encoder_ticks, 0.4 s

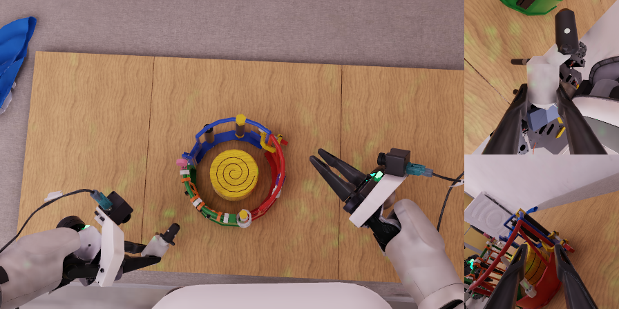R joints -17 -31 36 20 73 34 -2, 303 -111 112, 71 71 -3, 48 -51 -72, 26. L joints -71 66 -123 -13 -92 -17 6, 172 149 86, 4 -70 -71, -56 -61 56, 27. Camera 141 26 1058, 18 0 -98, -3 -100 0
1851,1697,2462,2275,2882,2430,2021,26,1244,2798,650,1900,998,1860,2120,27

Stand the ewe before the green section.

1851,1697,2462,2275,2882,2430,2021,26,1280,2743,660,1935,928,1845,2106,0
